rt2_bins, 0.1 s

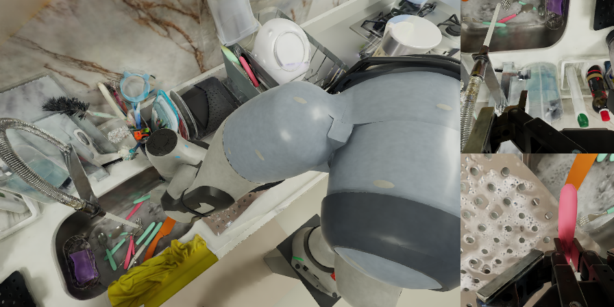R 430 -57 266, 8 2 -100, 59 81 6, 15. L 346 352 594, 48 2 -88, 2 100 3, 88. Camera 131 -47 1014, 36 -26 -90, -58 -81 0

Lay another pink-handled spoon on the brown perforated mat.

0 131 115 129 127 131 99 254 128 128 128 128 128 128 1
